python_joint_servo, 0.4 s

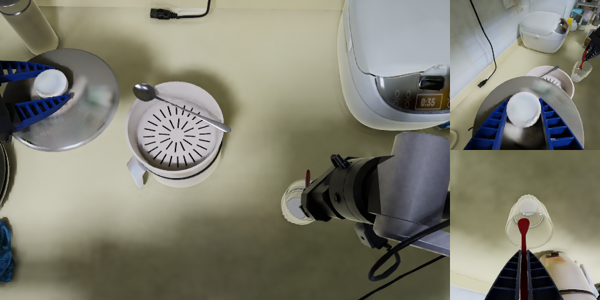R joints 121 -143 -119 -132 113 -67 -57, 334 -167 156, 22 16 -96, -64 77 -2, 8. L joints -17 70 9 -101 -65 -66 -40, 436 234 344, 44 -76 -47, -87 -50 -1, 44. Camera 167 3 874, 31 -2 -95, -1 -100 2
right.servo_j([2.106, -2.500, -2.083, -2.310, 1.976, -1.163, -0.990])
right.gripper.move(0.008)
left.servo_j([-0.290, 1.224, 0.165, -1.771, -1.131, -1.147, -0.703])
left.gripper.move(0.044)

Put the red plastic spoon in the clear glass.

right.servo_j([2.239, -2.571, -2.075, -2.275, 2.102, -1.144, -0.989])
right.gripper.move(0.000)
left.gripper.move(0.000)
